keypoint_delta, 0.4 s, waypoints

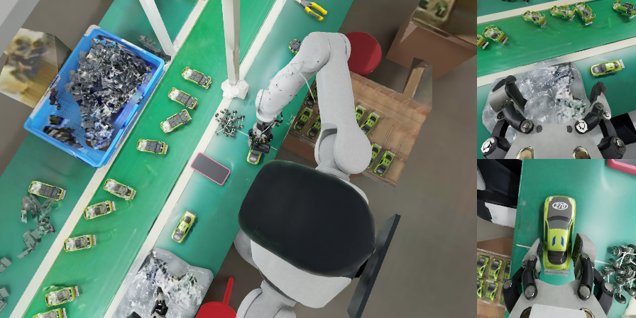R 85 1225 249, -15 83 -54, -97 0 26, 57. L -327 1044 -342, -58 59 56, 68 -3 73, 120. Camera 1253, 0 99 15, 100 0 0

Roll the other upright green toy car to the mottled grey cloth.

R465502397477498497496499508 L500500500
